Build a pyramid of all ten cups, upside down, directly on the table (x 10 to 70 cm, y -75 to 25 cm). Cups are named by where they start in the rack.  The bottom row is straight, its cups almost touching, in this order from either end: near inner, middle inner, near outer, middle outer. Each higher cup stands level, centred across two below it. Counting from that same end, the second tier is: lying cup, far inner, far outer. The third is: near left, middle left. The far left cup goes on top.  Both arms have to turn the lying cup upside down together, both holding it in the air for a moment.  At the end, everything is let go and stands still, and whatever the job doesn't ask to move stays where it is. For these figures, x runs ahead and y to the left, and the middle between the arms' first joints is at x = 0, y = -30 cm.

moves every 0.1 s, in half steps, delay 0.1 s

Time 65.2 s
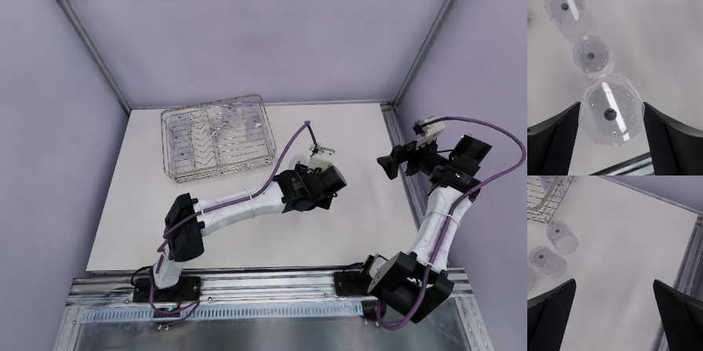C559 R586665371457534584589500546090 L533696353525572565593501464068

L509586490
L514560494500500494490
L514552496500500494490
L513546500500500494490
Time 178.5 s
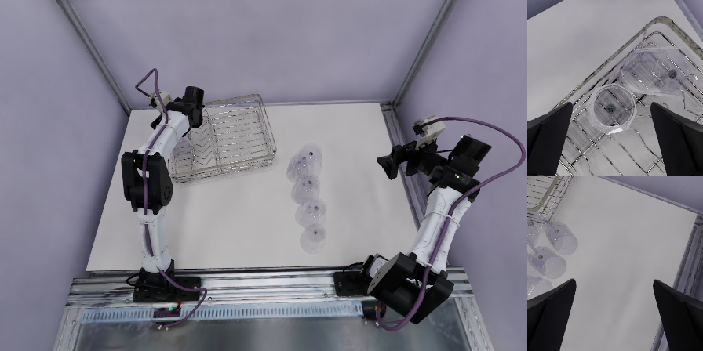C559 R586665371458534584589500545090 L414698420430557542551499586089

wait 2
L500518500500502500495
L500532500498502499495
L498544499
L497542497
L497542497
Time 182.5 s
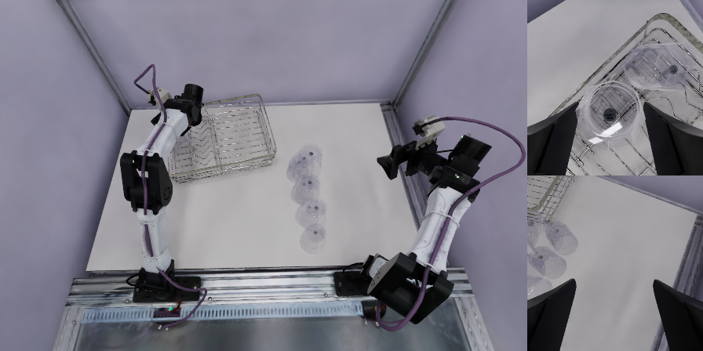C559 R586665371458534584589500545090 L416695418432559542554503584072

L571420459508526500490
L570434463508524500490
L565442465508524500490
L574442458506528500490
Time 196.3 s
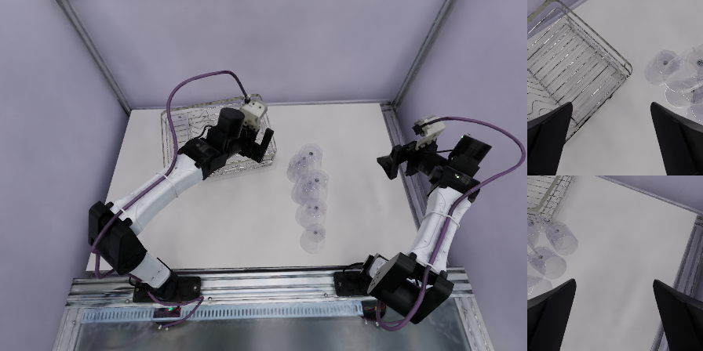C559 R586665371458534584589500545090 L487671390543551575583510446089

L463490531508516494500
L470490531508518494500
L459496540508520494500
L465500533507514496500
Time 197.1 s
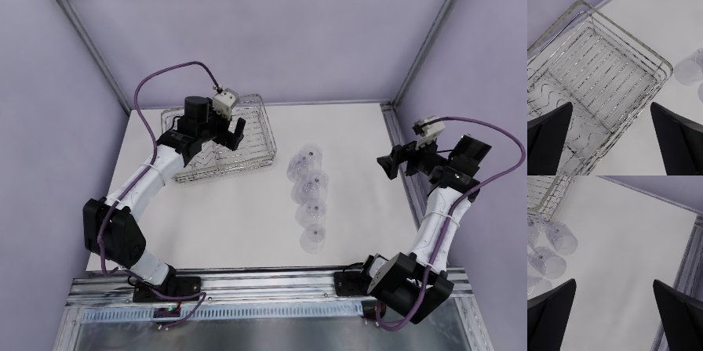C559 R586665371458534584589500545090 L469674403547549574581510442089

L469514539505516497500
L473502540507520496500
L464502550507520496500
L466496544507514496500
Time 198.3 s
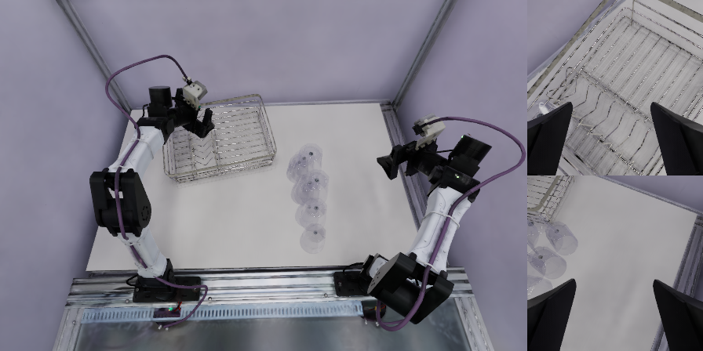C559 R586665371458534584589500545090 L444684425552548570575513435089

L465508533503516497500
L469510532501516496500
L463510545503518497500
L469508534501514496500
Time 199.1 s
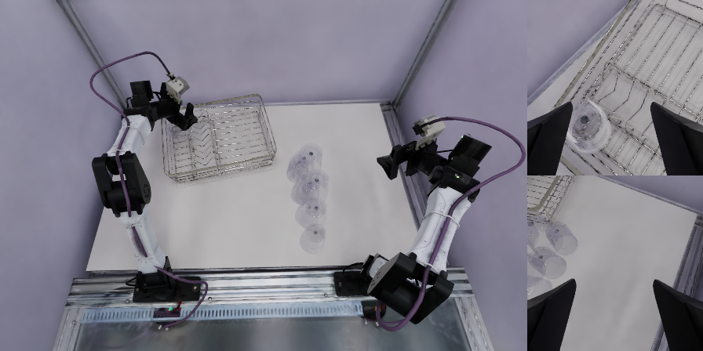C559 R586665371458534584589500545090 L428692439555547569572515432089

L487510515499514496500
L493506508499512496500
L500500506500512494500
L502498507500512494500
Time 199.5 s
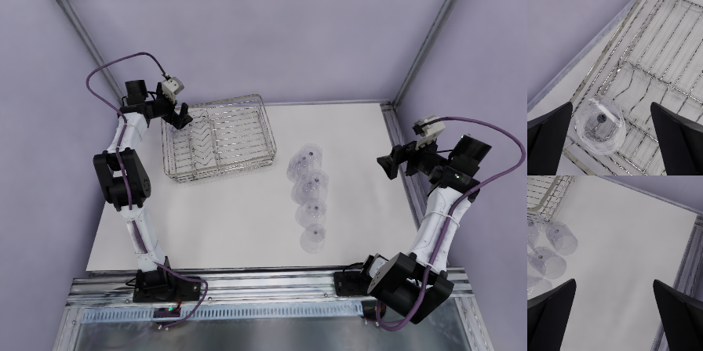C559 R586665371458534584589500545090 L423695442556548567570516430089

L500498506500512494500
L501500504500510494500
L501500502498510493500
L501500502500510494500
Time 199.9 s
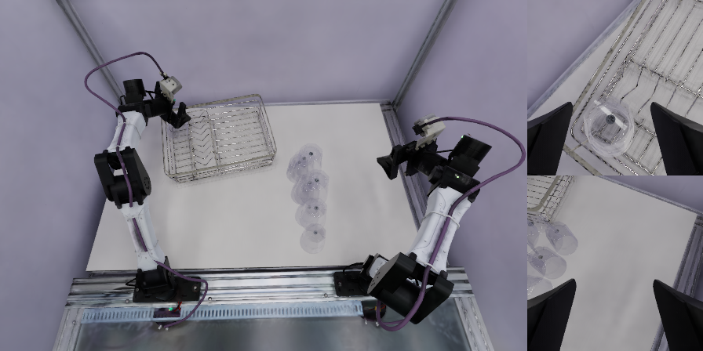C559 R586665371458534584589500545090 L421696444557548567569516430089

L503496503500510494500
L507496498500510494500
L510494495498508493500
L514490494498508493500
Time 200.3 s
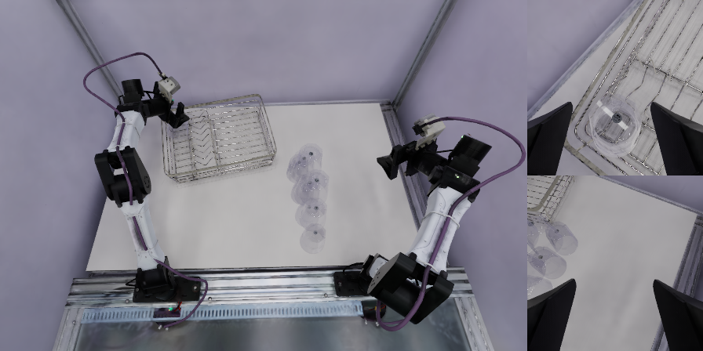C559 R586665371458534584589500545090 L420697445557548567569517429089

L516490495498508493500
L516490495500508494500
L514492494500506494500
L512498495499506496500
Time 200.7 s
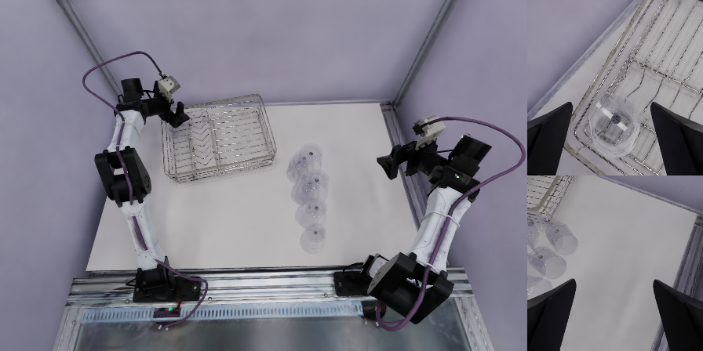C559 R586665371458534584589500545090 L421696445560546566567515428089

L507498496
L503500497
hold
hold
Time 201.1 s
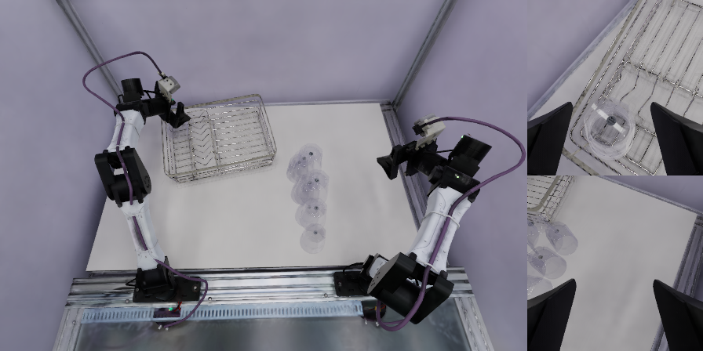C559 R586665371458534584589500545090 L422696444562546564566514426089

hold
L494516500501498502495
L490530499501498502495
L486542498
L486540498
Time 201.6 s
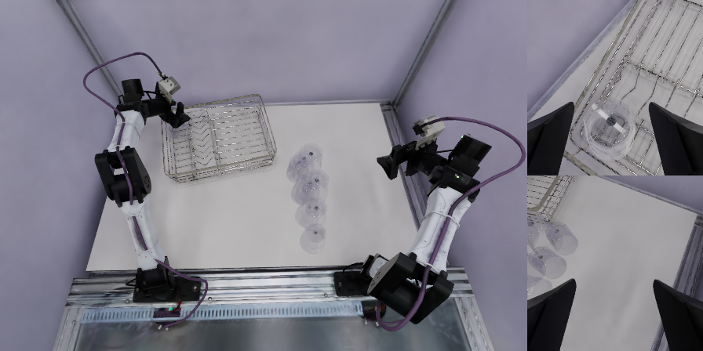C559 R586665371458534584589500545090 L422697444562546564566514426085

L484532499
L485526502
L485530500
L488532498
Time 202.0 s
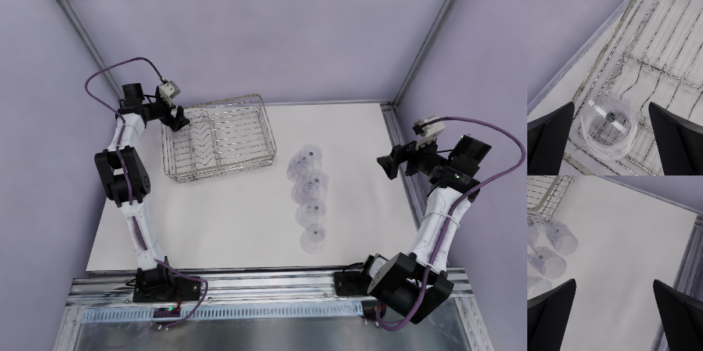C559 R586665371458534584589500545090 L420701444561546564566515427084

L488532498
L489534497
L490536497
L491532495
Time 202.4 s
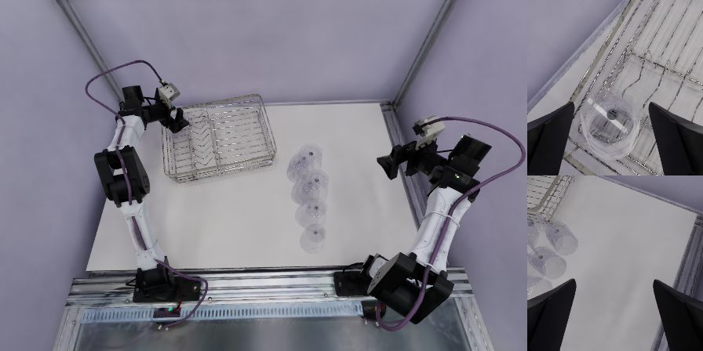C559 R586665371458534584589500545090 L419703444561546565566515427084

L494524498
L495520496
L497518497
L497518497
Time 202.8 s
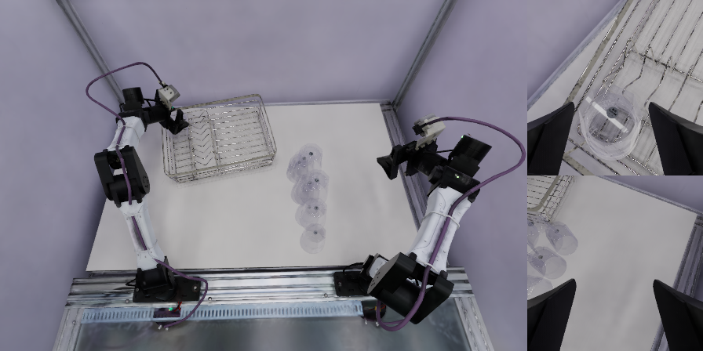C559 R586665371458534584589500545090 L419704444561546565566516427084

L495518496
L495516496
L496508499
hold
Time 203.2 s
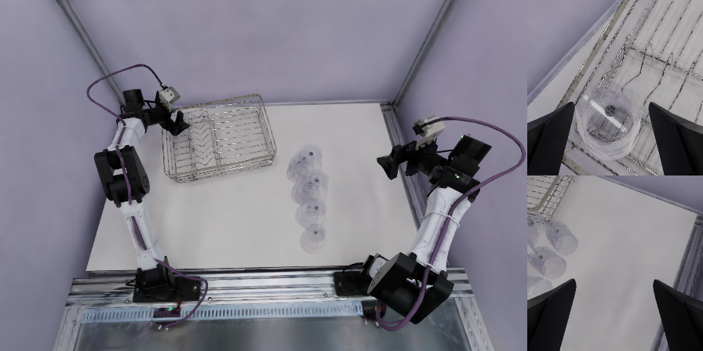C559 R586665371458534584589500545090 L418706443561546565567515427084

hold
hold
hold
hold
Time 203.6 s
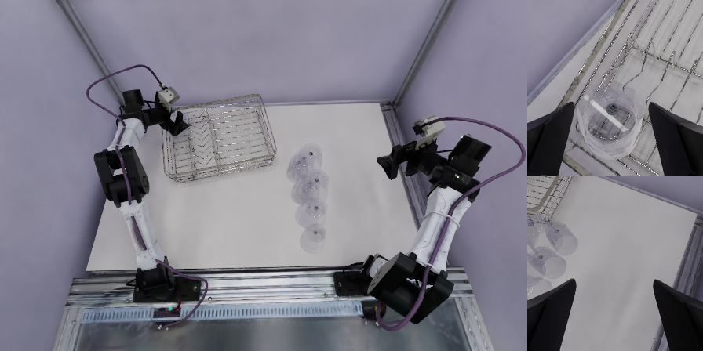C559 R586665371458534584589500545090 L418706443560546565567515427084

L502502499499502502460
L502502499499502502460
L502502499500500500460
L502502499498500499460
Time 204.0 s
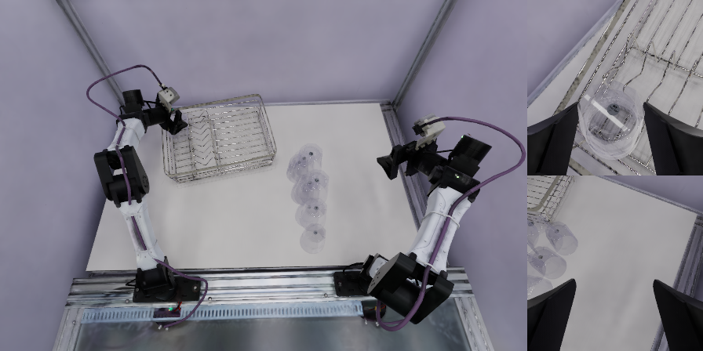C559 R586665371458534584589500545090 L418706444561546565566516427071

L501502498498500499460
L502502499498500499460
L503492497500500494490
L504482493502500488490
L505472489503500482490
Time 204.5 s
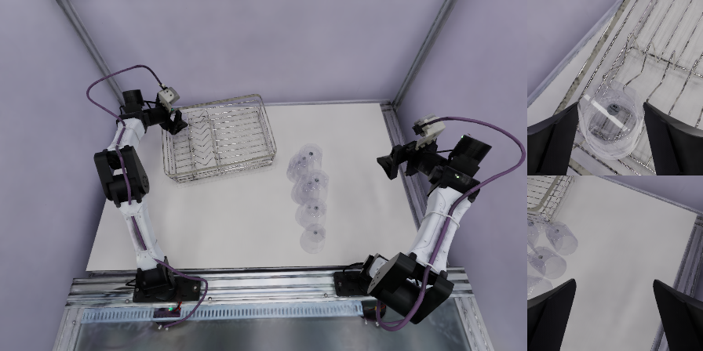C559 R586665371458534584589500545090 L418706444561545565566516427071

L506462487504500478490
L507432485504500480490
L507402485501498484490
L512366483500498487490
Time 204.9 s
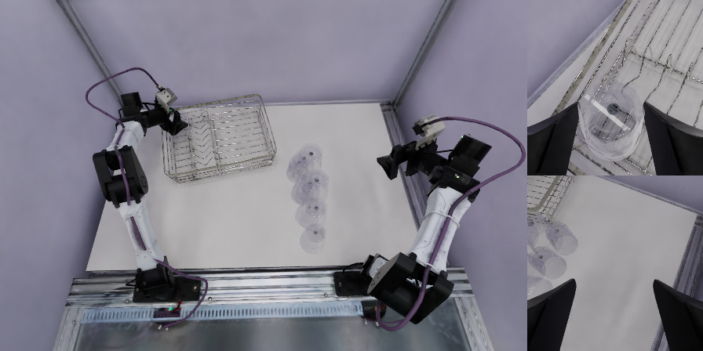C559 R586665371458534584589500545090 L418706443564540565567512427071

L517332480503498490490
L517336486510498495490
L514354490516500496490
L534372477516498496490
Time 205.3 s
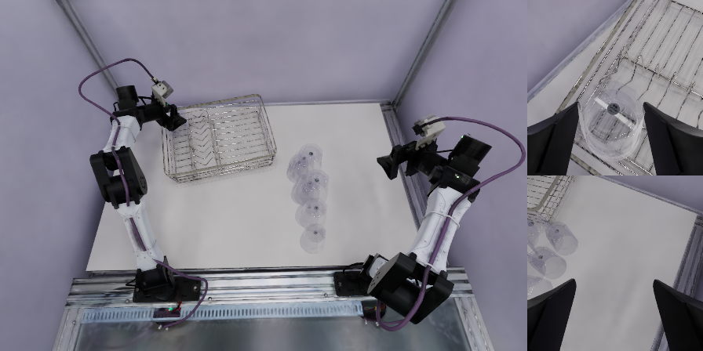C559 R586665371458534584589500545090 L419697441565541564568506427071

L554386466514496496490
L572386455514492496490
L562388469517492499490
L566382474521492498490
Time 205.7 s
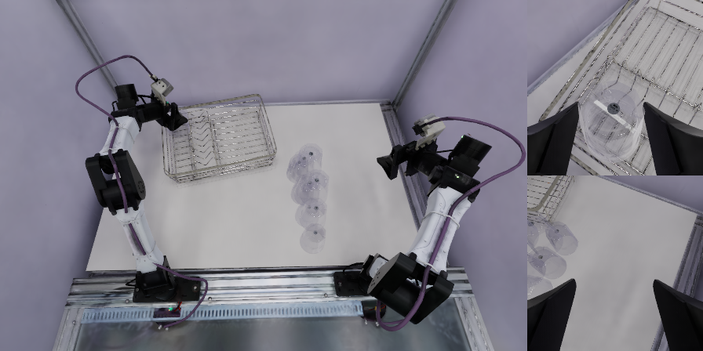C559 R586665371458534584589500545090 L425690435564541566570504429071

L571392472520490496490
L570406463516486496490
L550410473517486499490
L549396477521486498490
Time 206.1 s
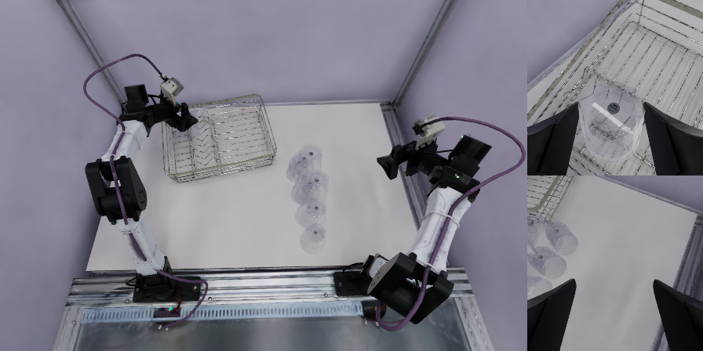C559 R586665371458534584589500545090 L436685428564540566571502430071

L549392477523484499490
L559396466520482498490
L549402475520484498490
L554398475522484496490
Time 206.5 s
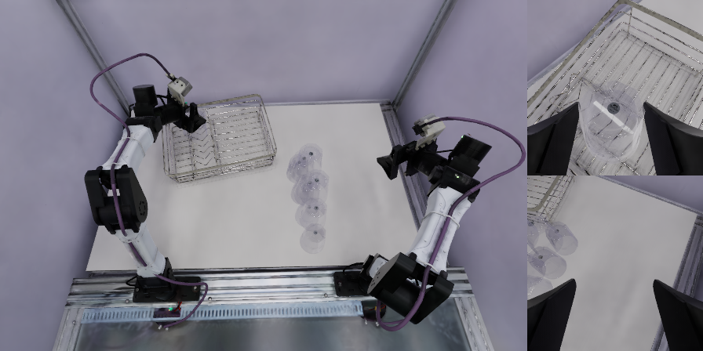C559 R586665371458534584589500545090 L445679423562539568573503432071

L550400473522482496490
L557404463520482496490
L544408474520484496490
L549400471523484494490
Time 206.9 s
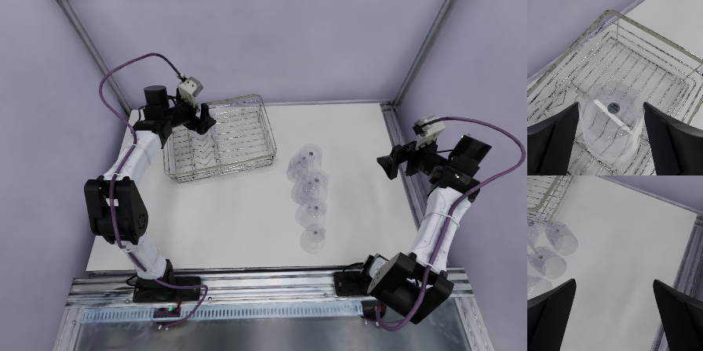C559 R586665371458534584589500545090 L455674417560538571575504434071

L546400472521480494490
L553404462519478493490
L542408471519482493490
L543408467519482491490
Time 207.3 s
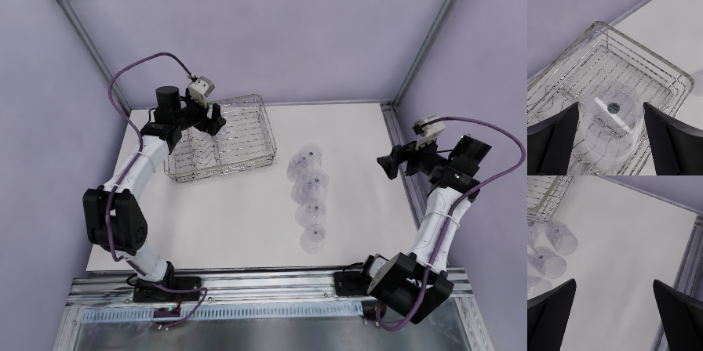C559 R586665371458534584589500545090 L462669412558536573577505437071

L540410466517480491490
L548412460517478491490
L540416466517480491490
L543414463516480490490
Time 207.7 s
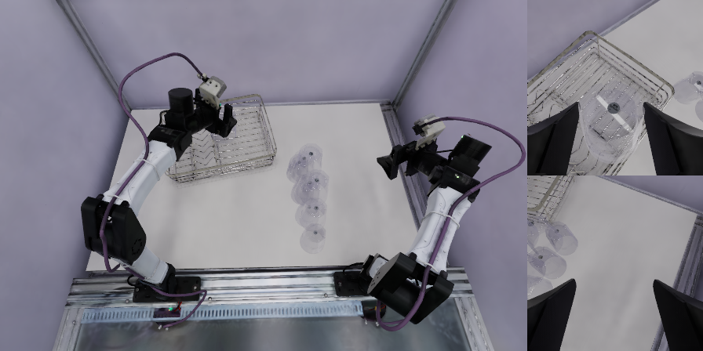C559 R586665371458534584589500545090 L473663406556534576579506439071

L538414464516478490490
L544412459514476490490
L533412466516478488490
L536400465519478487490
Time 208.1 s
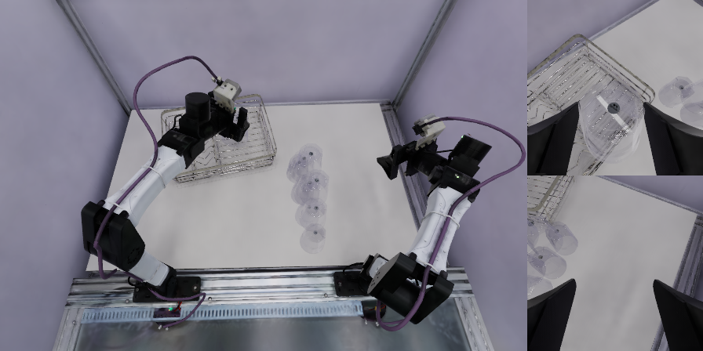C559 R586665371458534584589500545090 L483662399553536577581506442071

L533386466522476484490
L541376462522474484490
L530378469522478482490
L533376466523478480490
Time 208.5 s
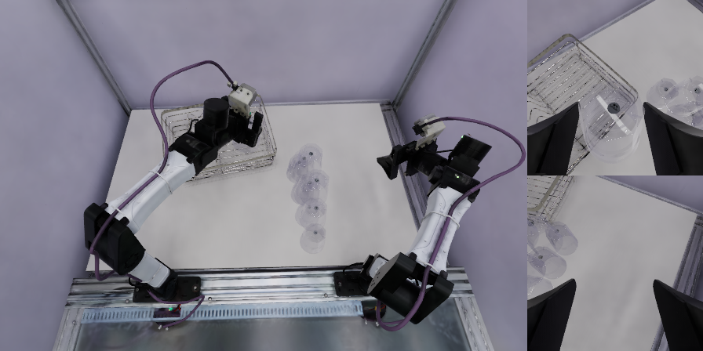C559 R586665371458534584589500545090 L492658393550535579583507444071

L529382467520476481490
L537382461518474481490
L533388468518478481490
L537402469517478480490
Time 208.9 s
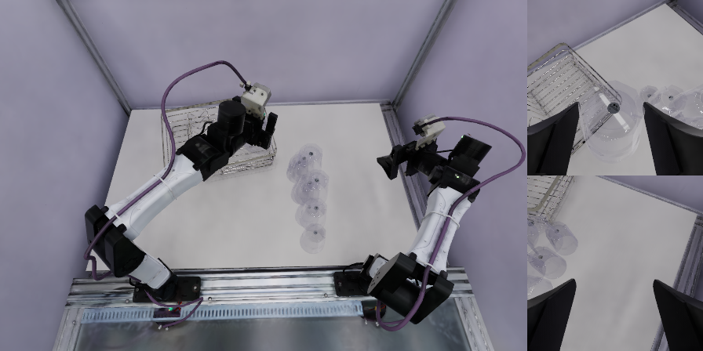C559 R586665371458534584589500545090 L501649386548530582585507448071

L535424473513474483490
L545432468511472485490
L537434474511476485490
L538432470512476483490
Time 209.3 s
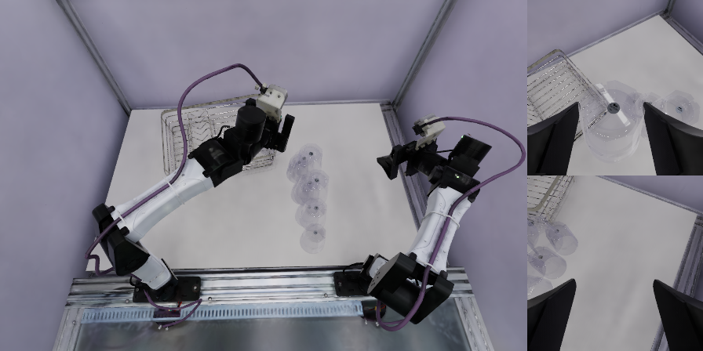C559 R586665371458534584589500545090 L511646380545528584587507451071

L534434471512474481490
L544434465513472479490
L535438469512476481490
L537446467510476480490
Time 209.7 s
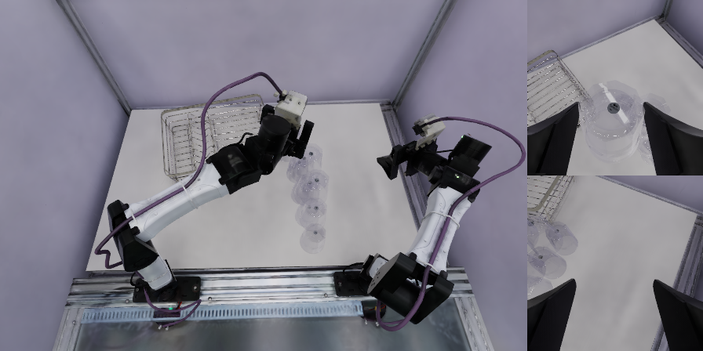C559 R586665371458534584589500545090 L520645374542526587589507455071

L527450473510474480490
L527448475511474478490
L527452475511476478490
L517450478510480480490
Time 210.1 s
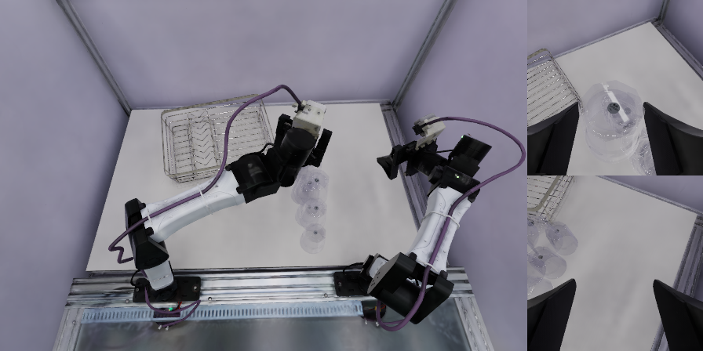C559 R586665371458534584589500545090 L528646369538525589591507459071

L508446486510480480490
L503446490508480480490
L503448490508482480490
L501450490508484480490
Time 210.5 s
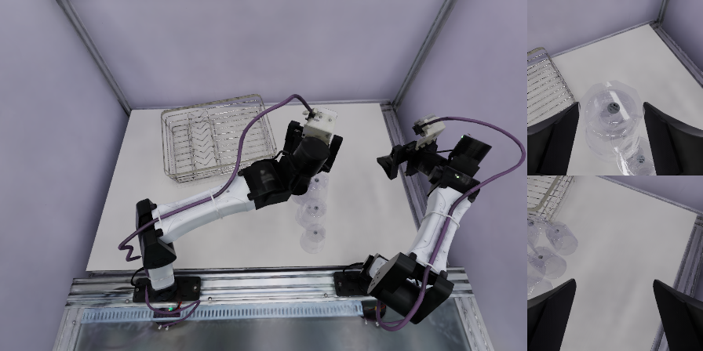C559 R586665371458534584589500545090 L531646367536523590592506462071

L501452490508484481490
L500450492508484481490
L503452490508484481490
L499454489508486481490
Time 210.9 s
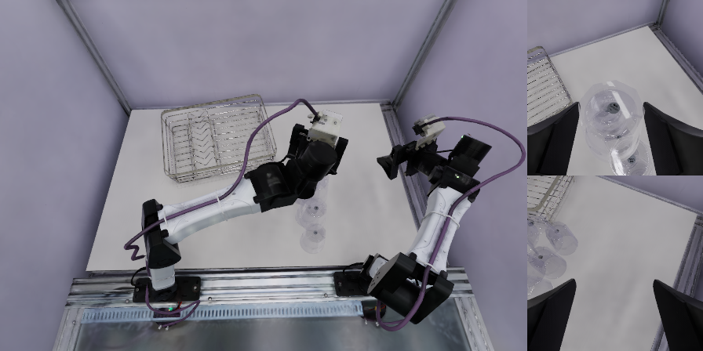C559 R586665371458534584589500545090 L534646365534522591593506464071

L494452494507486483490
L490452497507488483490
L489452501507488483490
L487452500507488483490
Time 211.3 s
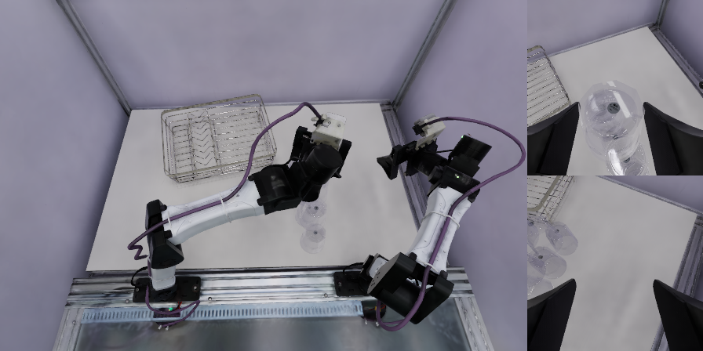C559 R586665371458534584589500545090 L535646364534522591593506464071

L487452500507488483490
L485450500507488483490
L488454498505490483490
L492462500504492487490
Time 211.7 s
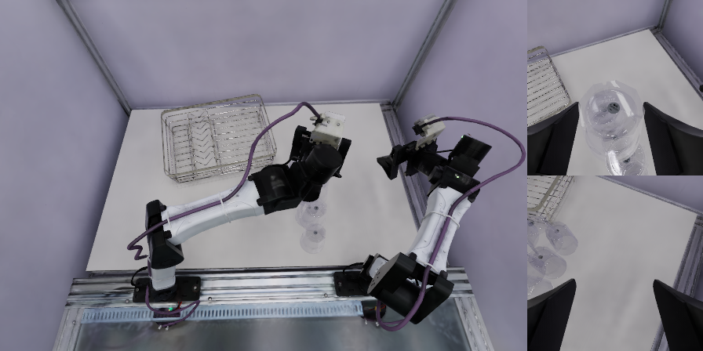C559 R586665371458534584589500545090 L534644364531520593594504467071

L494474500503496490490
L496482501502498494490
L498494499
L499496498
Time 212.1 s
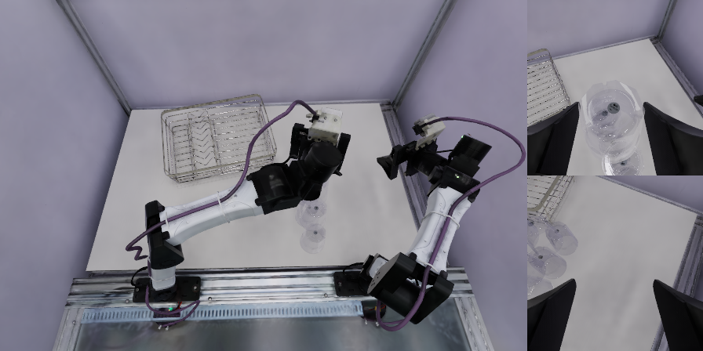C559 R586665371458534584589500545090 L533641364530517594595500470071

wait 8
L497500495507502498490
L496502493512500495490
L496514493514500496490
L497522495513500498490
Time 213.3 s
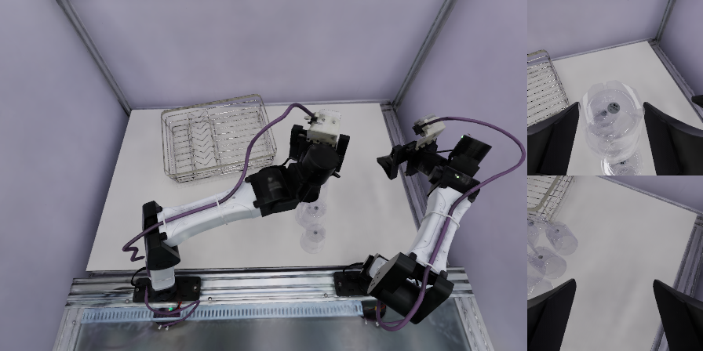C559 R586665371458534584589500545090 L533641363531514594595499469071

L499526502513498500490
L497526503510496501490
L496524505508496500490
L497522503
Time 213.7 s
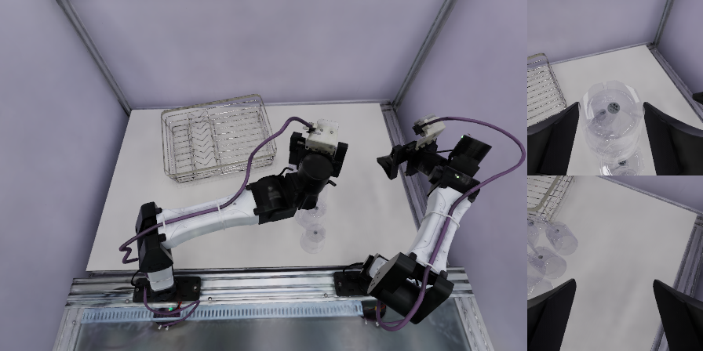C559 R586665371458534584589500545090 L534644363532510594595499468071

L495522503
L495522503
L495522503
L493520502
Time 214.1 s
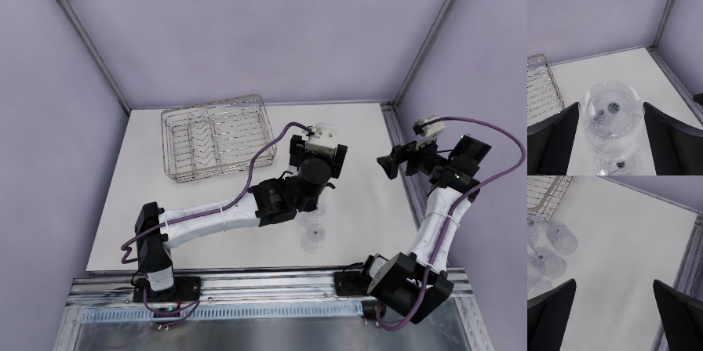C559 R586665371458534584589500545090 L534645363531508595595498469071

L493518502
L493518502500498506490
L493518502500498506490
L493518502500498506490
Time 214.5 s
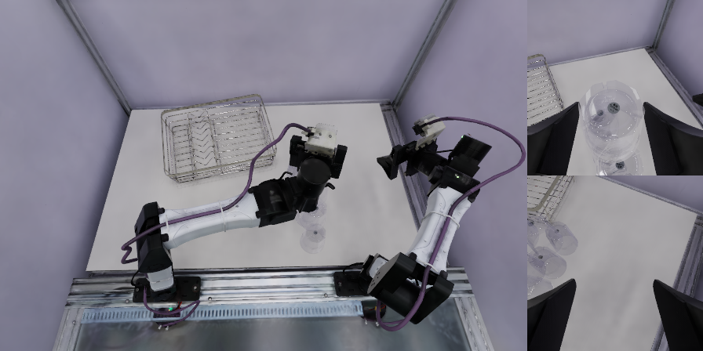C559 R586665371458534584589500545090 L534645363531508595595497469071

L493516502500498506490
L495510503
L498504501
hold
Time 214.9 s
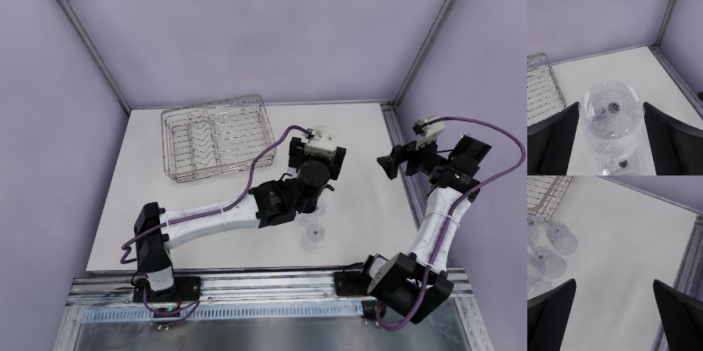C559 R586665371458534584589500545090 L533647363531508595595499469071

hold
hold
hold
hold
L499502502499500502519
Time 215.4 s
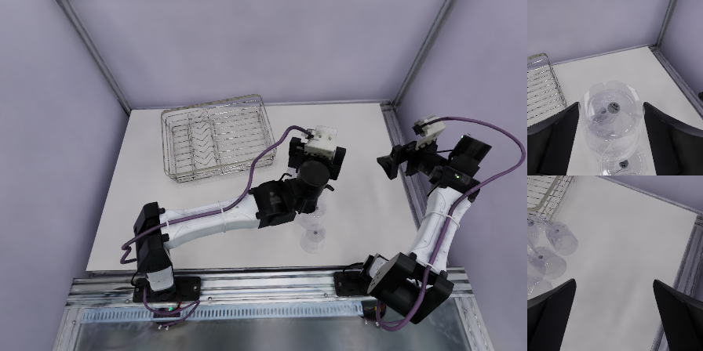C559 R586665371458534584589500545090 L533647363531508595595499469071

L500502500499500502519
L500502500499500502519
hold
hold
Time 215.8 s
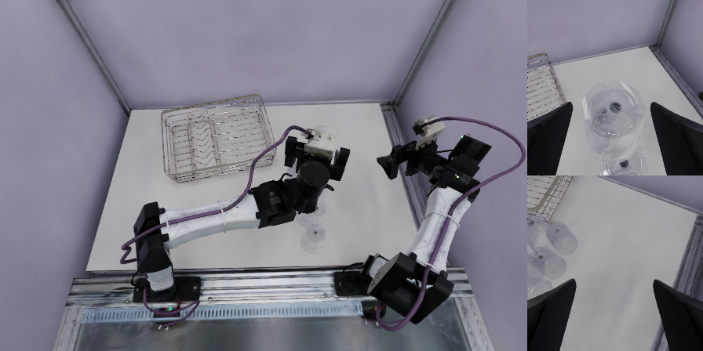C559 R586665371458534584589500545090 L533647363530508595595499470089

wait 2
L498482499
L498462499
L493426496
L488396492
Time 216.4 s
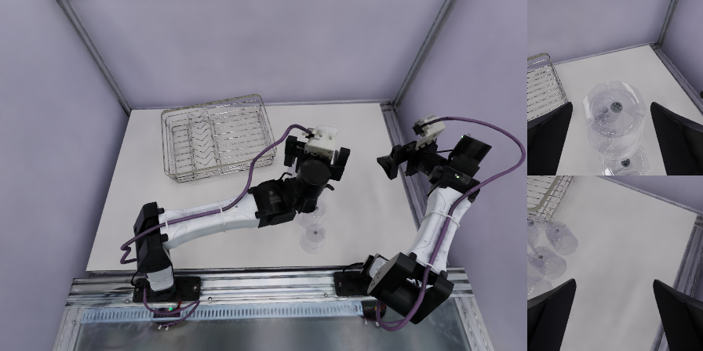C559 R586665371458534584589500545090 L532643363530508595595500470089

L465422477
L447466463498500506500
L437506454497502511500
L434516451497502510500
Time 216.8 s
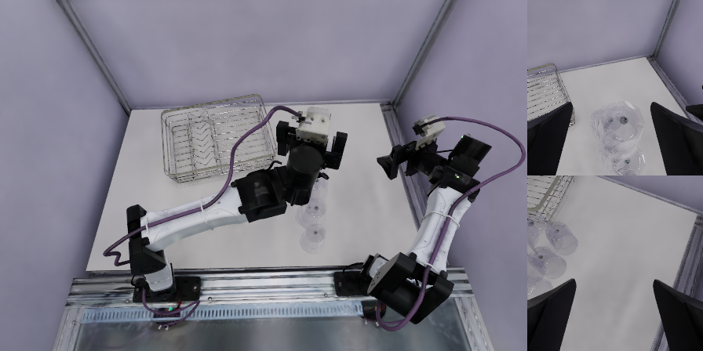C559 R586665371458534584589500545090 L525631359531506595595498469089

L440514457496500505500
L448516463
L461518469
L477524478
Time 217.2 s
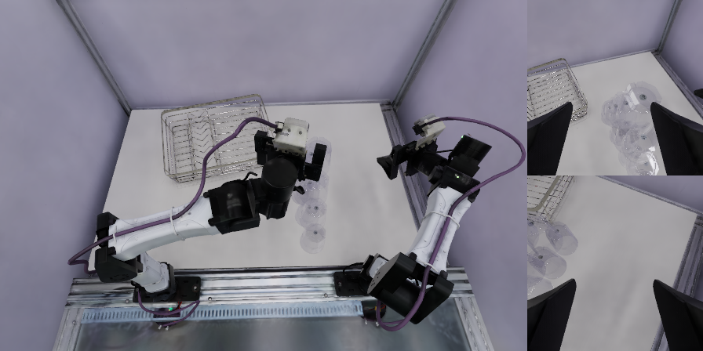C559 R586665371458534584589500545090 L515629352531507595595499469089

L484524483
L488524486
L490524486
L490520486
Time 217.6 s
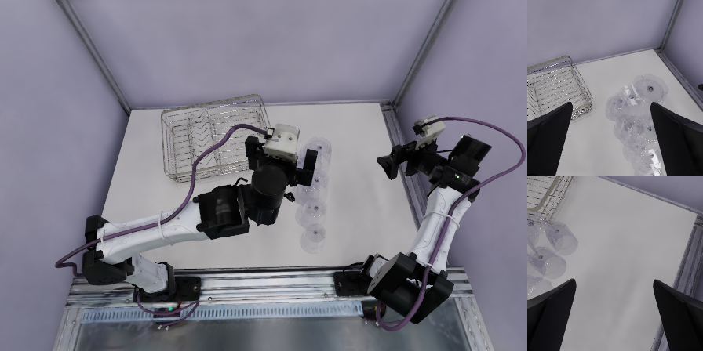C559 R586665371458534584589500545090 L511630350531507595595500469089

L490516486
L491518487
L491520487
L497520491
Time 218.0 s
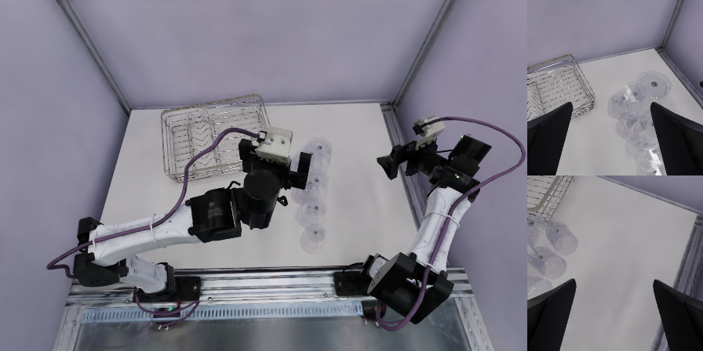C559 R586665371458534584589500545090 L508630348531507595595499469089

L504520495
L507520496
L511522497
L511522497
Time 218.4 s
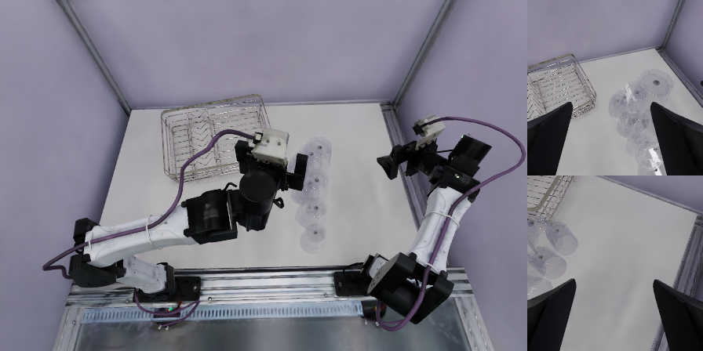C559 R586665371458534584589500545090 L507629348530507595595499470089

L511522497
L511522497
L509518499
L508514500
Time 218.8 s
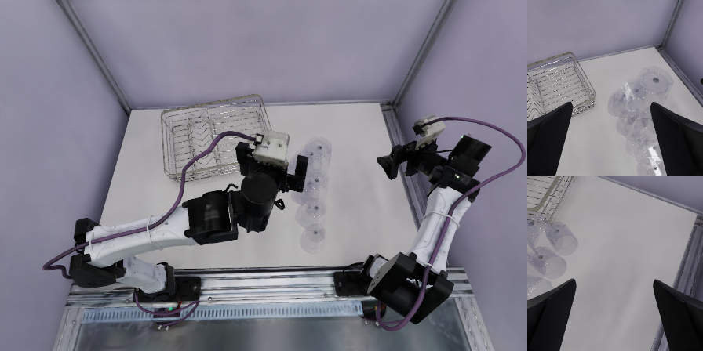C559 R586665371458534584589500545090 L508631347531508595595499469089

L506510502
L506508502
L504504501
hold
